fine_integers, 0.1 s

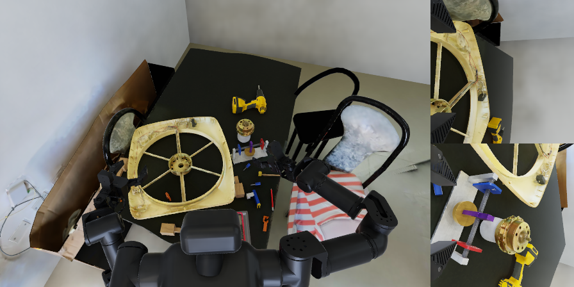R 553 -258 120, 69 37 -63, 54 -84 10, 81. L 481 329 220, 92 -28 -27, -29 -96 2, 108. Camera -105 -22 1185, 57 -1 -82, -4 -100 -2
55268,-25774,12005,-25729,-8286,-12754,8092,48112,32878,21994,23388,-3273,17642,10780

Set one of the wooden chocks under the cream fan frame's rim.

53464,-24817,11660,-25343,-10251,-11703,8220,48112,32878,21993,23388,-3273,17642,10780
